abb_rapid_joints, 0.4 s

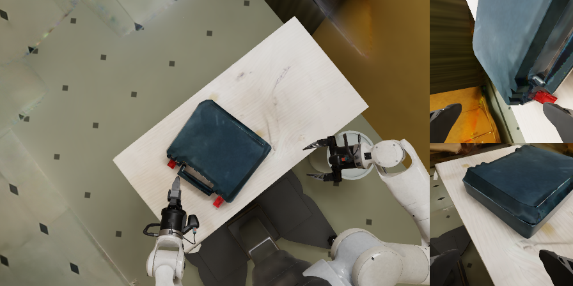R joints -156 -50 141 -118 26 1 69, 202 -315 144, 39 68 -62, 86 -50 0, 82. L joints 94 -44 -70 -123 50 -7 -37, 413 78 153, 62 -58 -52, -38 37 -85, 82. Camera 396 -71 1272, 5 -3 -100, -62 -78 0
T_ROB_R: MoveAbsJ [-155.6,-50.3,140.8,-118.1,26.4,0.5,68.8], vmax, fine, tool0;
T_ROB_R: g_MoveTo 81.9;
T_ROB_L: MoveAbsJ [94.3,-44.1,-70.2,-123.5,50.1,-7.0,-37.3], vmax, fine, tool0;
T_ROB_L: g_MoveTo 82.4;

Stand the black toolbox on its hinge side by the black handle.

T_ROB_R: g_MoveTo 82.0;
T_ROB_L: MoveAbsJ [89.5,-36.1,-58.0,-120.8,59.9,-19.6,-34.5], vmax, fine, tool0;
